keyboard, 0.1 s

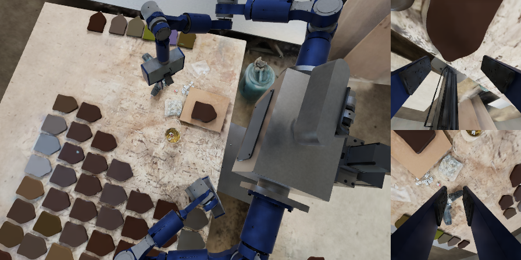R -133 791 364, -13 99 -6, -83 -14 -54, 24. L 77 959 -95, 9 99 4, -43 1 90, 86. Camera 1001, 0 98 20, 100 0 0

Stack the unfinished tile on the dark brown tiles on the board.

L> f5
